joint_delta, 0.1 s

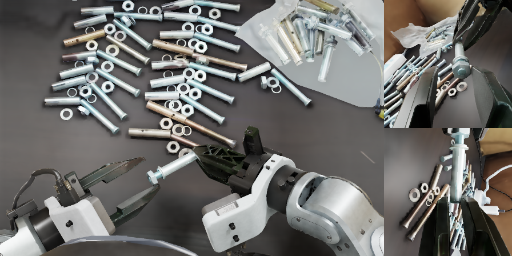R joints -24 -30 17 -7 -40 -29 43, 270 -14 90, 38 79 -48, 49 27 83, 10. L joints -2 49 -27 -15 -8 -20 -14, 236 50 97, 61 -78 -14, -76 -51 -40, 30. Camera 85 -19 759, 31 3 -95, 9 -100 0

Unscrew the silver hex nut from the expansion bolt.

R497500501505501497498490 L483508512524854426624499
